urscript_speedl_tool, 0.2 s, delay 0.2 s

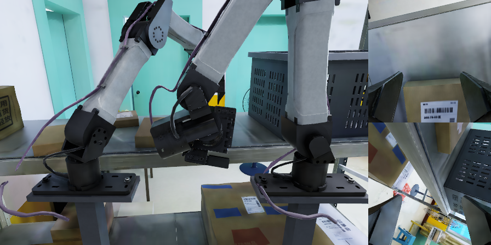R 105 228 544, 18 48 86, 19 -87 45, 87. L 88 202 907, 9 76 64, 99 -1 -12, 87. Camera 285, 0 31 95, 100 1 0

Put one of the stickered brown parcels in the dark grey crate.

speedl(in_tool([0.017, -0.032, -0.003, -0.12, 0.12, -0.17]), a=5) # right
rq_move(0) # right
speedl(in_tool([-0.003, -0.005, -0.002, 0.02, -0.01, 0.00]), a=5) # left
rq_move(0) # left
